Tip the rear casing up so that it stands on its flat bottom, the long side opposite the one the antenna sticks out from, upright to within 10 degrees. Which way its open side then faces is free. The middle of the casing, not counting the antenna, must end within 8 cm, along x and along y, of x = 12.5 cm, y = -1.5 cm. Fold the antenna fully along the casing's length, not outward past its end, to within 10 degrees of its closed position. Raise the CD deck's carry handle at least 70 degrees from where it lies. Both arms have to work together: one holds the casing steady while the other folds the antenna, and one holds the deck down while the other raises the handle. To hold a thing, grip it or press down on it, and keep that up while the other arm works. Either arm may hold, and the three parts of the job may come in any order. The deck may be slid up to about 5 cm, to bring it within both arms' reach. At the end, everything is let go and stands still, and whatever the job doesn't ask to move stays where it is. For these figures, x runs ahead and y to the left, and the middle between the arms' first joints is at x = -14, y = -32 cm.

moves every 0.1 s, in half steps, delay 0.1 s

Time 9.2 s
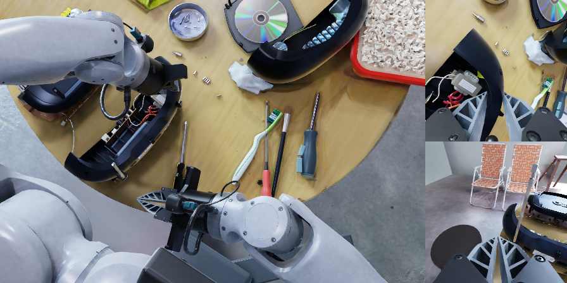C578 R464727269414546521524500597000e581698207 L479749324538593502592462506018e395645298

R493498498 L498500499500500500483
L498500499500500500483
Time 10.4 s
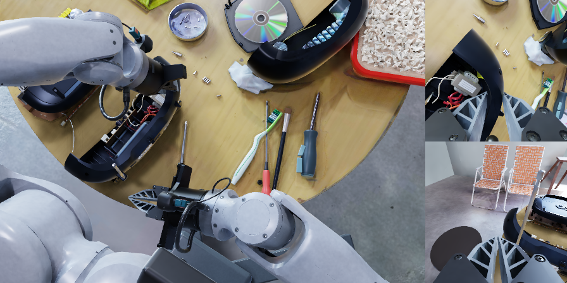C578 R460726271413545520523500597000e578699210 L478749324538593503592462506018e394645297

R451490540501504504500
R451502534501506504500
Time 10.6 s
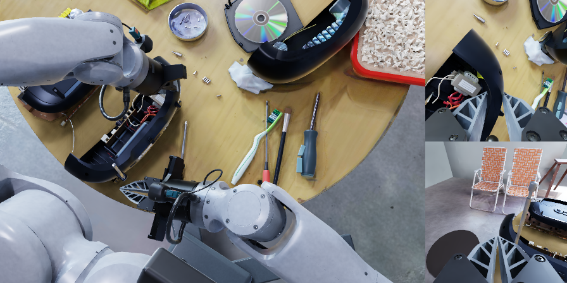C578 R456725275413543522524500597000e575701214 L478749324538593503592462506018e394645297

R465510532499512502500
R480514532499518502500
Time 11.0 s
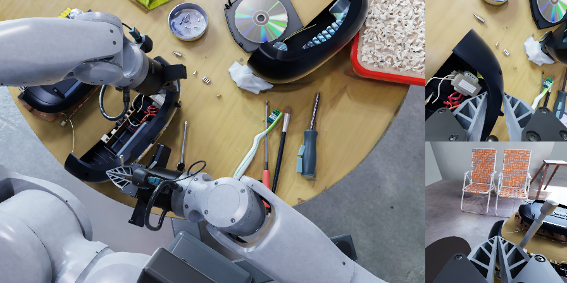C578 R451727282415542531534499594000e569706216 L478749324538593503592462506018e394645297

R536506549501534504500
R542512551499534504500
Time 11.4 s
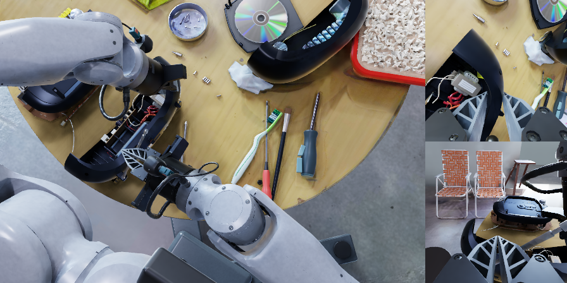C578 R457728292423540550555499584000e567709210 L478749324538593503592462506018e394645297

R545542552501506504500
R544546550503504503500
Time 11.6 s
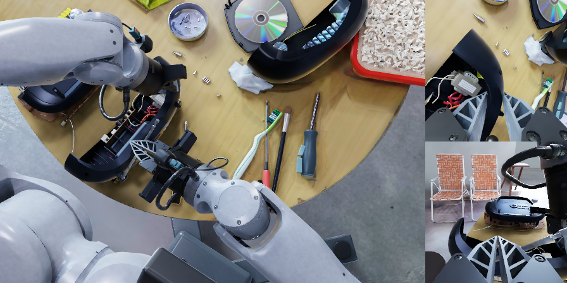C578 R461731297424537553557500582000e567709210 L478749324538593503592462506018e394645297

R540550543
R537552538502502501500
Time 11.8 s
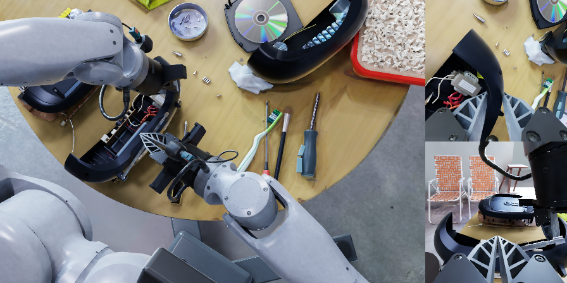C578 R465736301423536554557500582000e568708211 L478749324538593503592462506018e394645297

R528544528
R521540517
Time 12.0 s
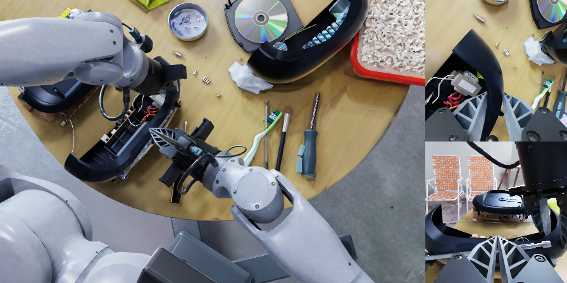C578 R467739304423535554558500582000e568708211 L478749324538593503592462506018e394645297

R513530509
R508526506
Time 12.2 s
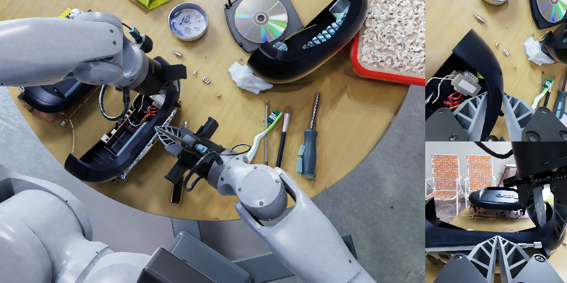C578 R470744306424534555558500581000e568708212 L478749324538593503592462506018e394645297

R503516503
R502512501
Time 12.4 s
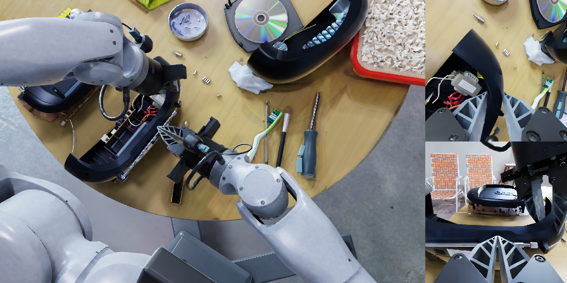C578 R470746307424535555558500581000e567708212 L478749324538593503592462506018e394645297

R500506500
hold
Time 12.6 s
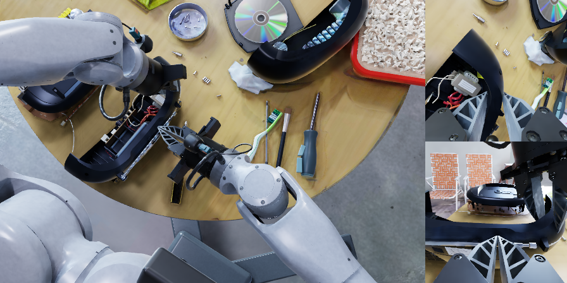C578 R471747307424535555558500581000e567708212 L478749324538593503592462506018e394645297

R503496497
R507490494
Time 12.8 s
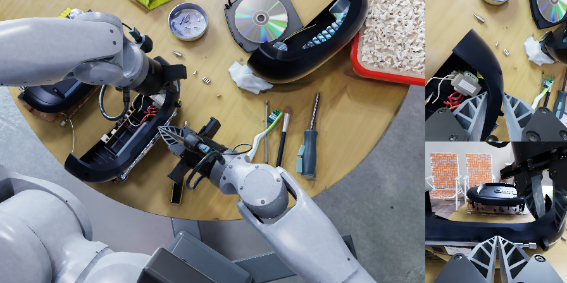C578 R471747307424535555558500581000e567708212 L478749324538593503592462506018e394645297

R511480489498500499500
R515474488497500497500
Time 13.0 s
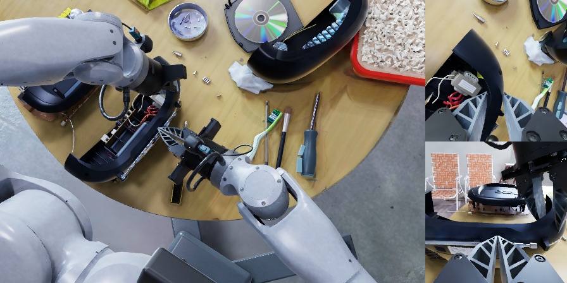C578 R471746306424535554558500582000e567708212 L478749324538593503592462506018e394645297

R522464488497500495500
R523462486496502493500
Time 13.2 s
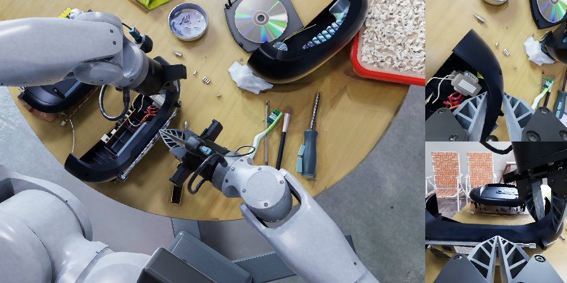C578 R472743304424537553557501582000e570707210 L478749324538593503592462506018e394645297

R525454485496502491500
R524450481493500489500
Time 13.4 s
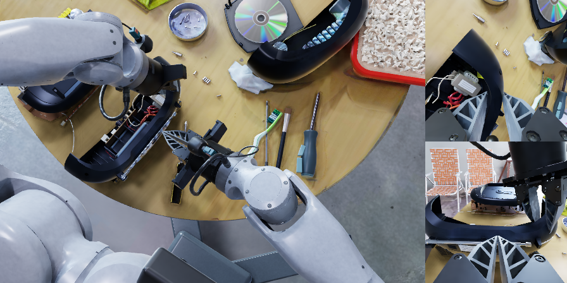C578 R474740302425541553558501582000e572705209 L478749324538593503592462506018e394645297

R523456486496500491500
R518466491498500494500
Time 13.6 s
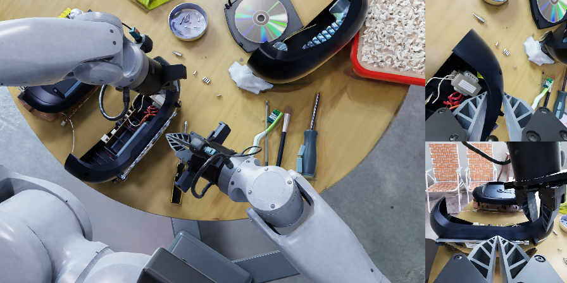C578 R476736300427545551558501582000e575703209 L478749324538593503592462506018e394645297

R511484495
R506492500
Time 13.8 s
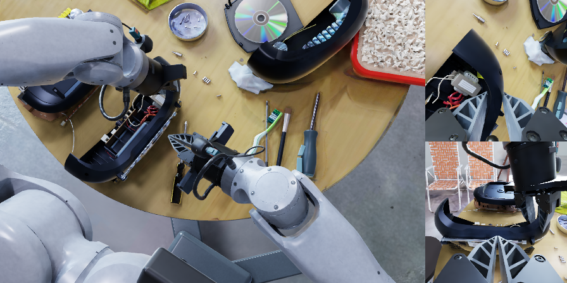C578 R477733299428547551557500582000e576702209 L478749324538593503592462506018e394645297

R502498501
R502498501
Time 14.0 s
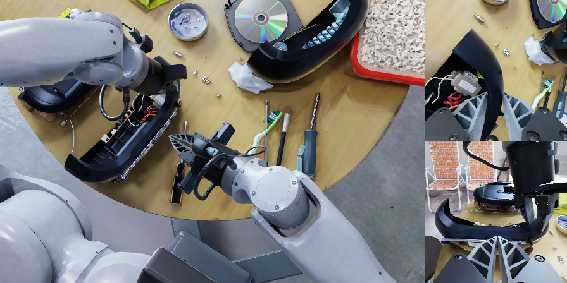C578 R478733299428547551558500582000e576702208 L478749324538593503592462506018e394645297

R502496501
R502496501
R503498503
R503498503
R502498501
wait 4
L500500500500500500519
L500500500500500500519
L501500502500500500515
